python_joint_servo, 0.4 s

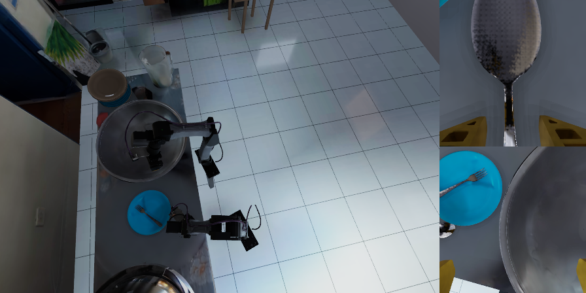R joints -13 77 98 -83 -6 -11, 275 -277 325, 48 0 -87, 0 -100 0, 93. L joints -29 103 53 -27 14 42, 275 27 13, 8 -33 -94, -96 -29 2, 36. Camera 125 181 1302, -18 -34 -93, -88 47 0
right.servo_j([-0.219, 1.341, 1.717, -1.451, -0.099, -0.197])
right.gripper.move(0.093)
left.servo_j([-0.514, 1.801, 0.933, -0.463, 0.252, 0.730])
left.gripper.move(0.036)

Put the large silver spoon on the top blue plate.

left.servo_j([-0.525, 1.838, 0.930, -0.418, 0.234, 0.705])
left.gripper.move(0.037)
